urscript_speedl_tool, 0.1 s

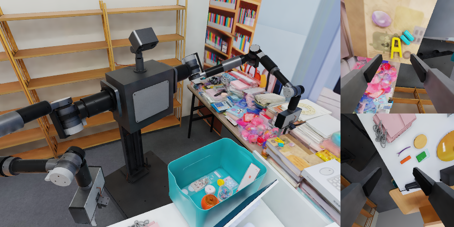R -257 696 393, 0 100 0, -4 0 -100, 54. L 665 790 941, 0 100 -1, -86 0 -51, 49. Base. Camera 997, 0 56 83, 100 0 0

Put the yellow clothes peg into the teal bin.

speedl(in_tool([0.000, 0.000, 0.000, 0.00, 0.00, 0.00]), a=5) # right
rq_move(88) # right
speedl(in_tool([0.002, 0.002, 0.092, 0.00, 0.00, 0.00]), a=5) # left
rq_move(104) # left
set_base([0.000, 0.000, 0.00])
